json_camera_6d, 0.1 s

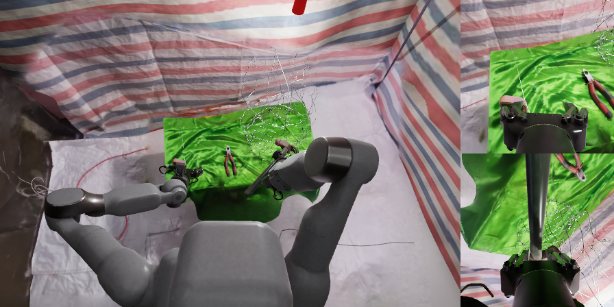R 235 3 1141, 19 -27 95, -70 -71 -6, 35. L -190 57 1250, 9 -31 95, 99 15 -5, 86. Camera 1264, 0 -38 -92
{"right": {"position": [0.235, 0.003, 1.141], "rotation": [-0.687, 0.653, 0.320, -0.703, -0.709, -0.062], "gripper": 0.035}, "left": {"position": [-0.190, 0.057, 1.250], "rotation": [0.123, -0.939, -0.320, 0.988, 0.146, -0.050], "gripper": 0.086}}

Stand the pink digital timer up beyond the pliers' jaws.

{"right": {"position": [0.205, -0.003, 1.146], "rotation": [-0.668, 0.686, 0.288, -0.732, -0.676, -0.088], "gripper": 0.000}, "left": {"position": [-0.219, 0.059, 1.245], "rotation": [0.146, -0.930, -0.338, 0.984, 0.172, -0.048], "gripper": 0.088}}
